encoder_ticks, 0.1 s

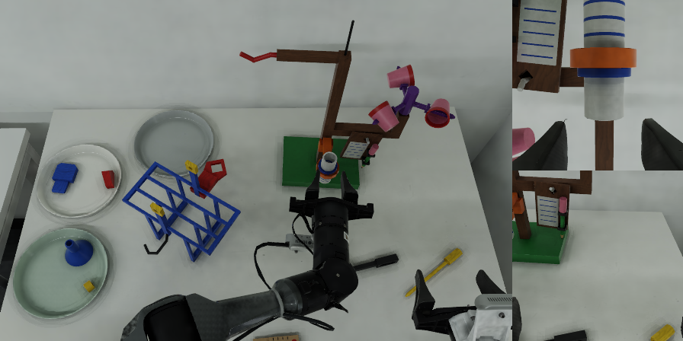R joints -4 14 -14 10 24 -10, 190 -296 213, 94 -2 -34, -1 -100 2, 87. L joints -67 129 -98 89 56 65, 394 -134 169, 96 -11 -25, 11 99 -1, 38. Camera -12 5 912, 50 0 -87, 0 -100 0
2002,2207,1889,2157,2319,1929,87,1291,3513,937,3056,2685,2789,38

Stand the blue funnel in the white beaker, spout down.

2002,2207,1889,2157,2319,1929,88,1288,3510,938,3052,2693,2789,38
